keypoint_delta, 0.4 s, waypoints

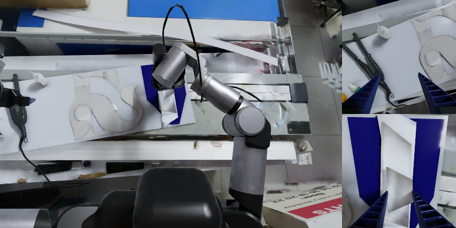R 31 817 332, -5 98 20, 98 0 20, 48. L -469 684 235, 6 93 37, 99 0 -17, 79. Camera 860, 5 96 26, 100 -5 0

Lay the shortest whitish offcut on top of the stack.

R491508505523500505481500495 L500500500504500499495500501
